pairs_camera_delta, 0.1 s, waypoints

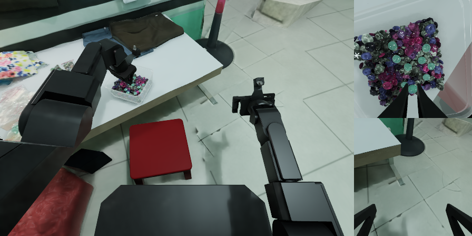R 286 -82 638, 7 -48 88, 99 -7 -12, 99. L -209 -159 686, 7 41 91, 82 49 -28, 13. Base. Camera 588, 0 -50 -86

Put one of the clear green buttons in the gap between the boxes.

R: position x=+0 y=+0 z=+0 rotation rx=-0.1 ry=+0.0 rz=+0.0 grip=-1 | L: position x=-8 y=-10 z=-22 rotation rx=+0.1 ry=-0.5 rz=+0.3 grip=-3 | base forward=+0 left=+0 turn_left=+0.0
